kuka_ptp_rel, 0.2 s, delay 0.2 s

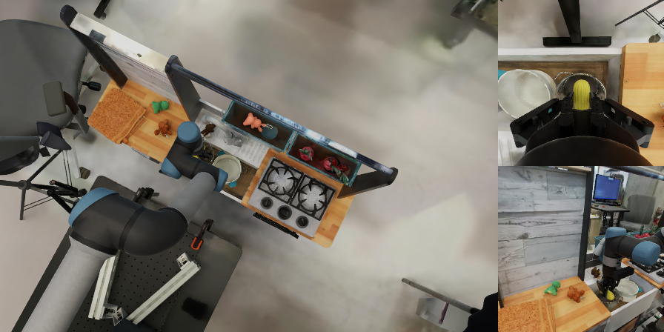R joints -176 7 52 -142 -91 -178, 685 173 144, -12 -2 -99, -3 100 -2, 30. Camera 595 -127 1615, 10 6 -99, 48 -88 0

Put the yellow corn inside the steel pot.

PTP_REL {A1 -0.04, A2 0.70, A3 -0.80, A4 0.15, A5 0.11, A6 -0.09}
GRIP(0.0)
